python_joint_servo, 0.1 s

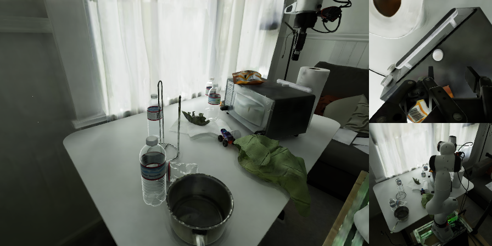R joints -17 9 -27 -104 4 112 -69, 445 -398 333, -2 1 -100, -44 90 2, 51. Camera 105 493 419, 69 -57 -45, -63 -78 3
arm.servo_j([-0.290, 0.158, -0.463, -1.815, 0.071, 1.954, -1.209])
arm.gripper.move(0.051)

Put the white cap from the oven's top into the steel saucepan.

arm.servo_j([-0.292, 0.161, -0.458, -1.874, 0.088, 2.039, -1.287])
arm.gripper.move(0.047)
